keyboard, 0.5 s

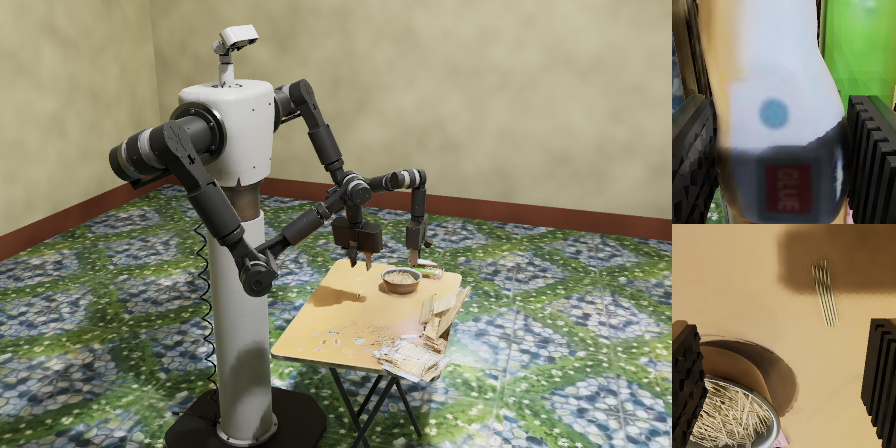R 74 764 1750, 12 97 23, -87 0 49, 43. L 264 851 1986, -1 100 -1, -33 -1 -94, 32. Camera 895, 0 34 94, 100 0 0

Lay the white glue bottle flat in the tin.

L> d6 f6 x6
